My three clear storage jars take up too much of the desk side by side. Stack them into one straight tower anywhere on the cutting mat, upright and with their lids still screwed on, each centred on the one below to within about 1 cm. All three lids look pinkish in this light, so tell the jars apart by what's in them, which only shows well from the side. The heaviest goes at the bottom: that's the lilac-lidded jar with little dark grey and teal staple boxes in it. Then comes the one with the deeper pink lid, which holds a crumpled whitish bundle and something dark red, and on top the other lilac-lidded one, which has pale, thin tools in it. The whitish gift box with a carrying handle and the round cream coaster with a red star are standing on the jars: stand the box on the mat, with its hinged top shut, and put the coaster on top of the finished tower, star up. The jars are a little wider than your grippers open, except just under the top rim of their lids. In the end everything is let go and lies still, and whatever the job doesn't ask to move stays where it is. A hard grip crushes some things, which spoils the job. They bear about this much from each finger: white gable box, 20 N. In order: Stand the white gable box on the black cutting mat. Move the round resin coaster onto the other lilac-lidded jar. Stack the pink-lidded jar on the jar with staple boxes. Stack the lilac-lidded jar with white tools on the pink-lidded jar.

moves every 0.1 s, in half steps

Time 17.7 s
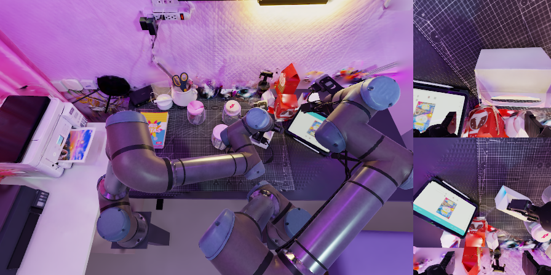C562 R599670366503588548400501504087 L571728386541582540419513557087

L390488615525530465500
L374478615532532464500
L358468608538532465500
L348458597543530468500
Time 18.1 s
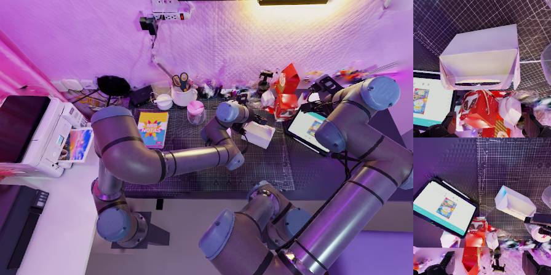C562 R599670366503588548400501504087 L558726400558570542429517569087

L344452582547528471500
L347450564549526473500
L357452547546522479500
L378458532539516482500
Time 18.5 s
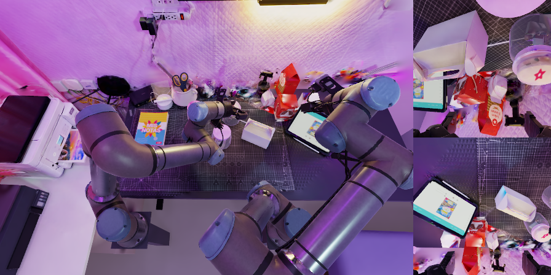C562 R599670366503588548400501504087 L540720409570554547439511579087

L406468520530512488500
L438480511519508493500
L463490507513504496500
L479496503506502499500
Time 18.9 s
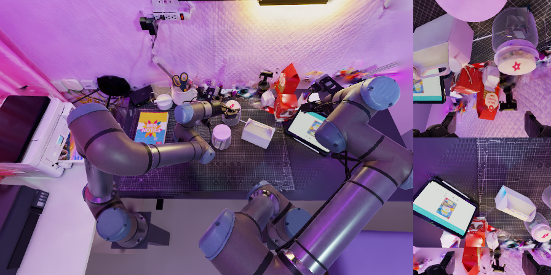C562 R599670366503588548400501504087 L531717411574546549443505582087

L490500502
L494502501
L496502501
L496502501
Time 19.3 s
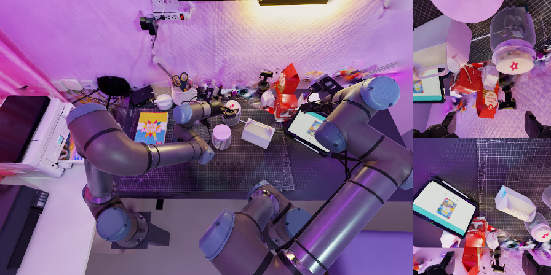C562 R599670366503588548400501504087 L530717411574545549443504582087

hold
hold
L497510506500502498500
L489534519505504495500
L475568535507508491500
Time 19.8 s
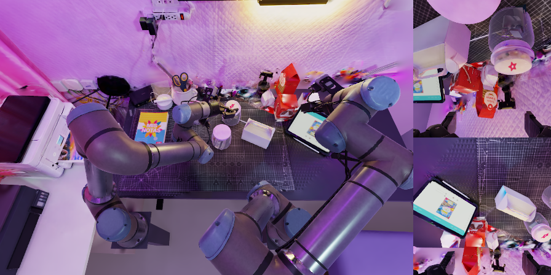C562 R599670366503588548400501504087 L530717411575545549443504582087

L457602546512512488500
L440622550517516484500
L431624542518516485500
L437604531516514488500
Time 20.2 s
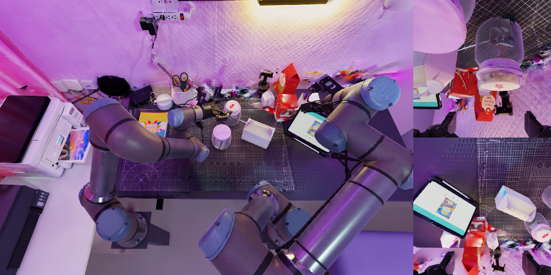C562 R599670366503588548400501504087 L524729417579538547448503585087

L453574519513510492500
L470546510507506495500
L485526506
L493514503
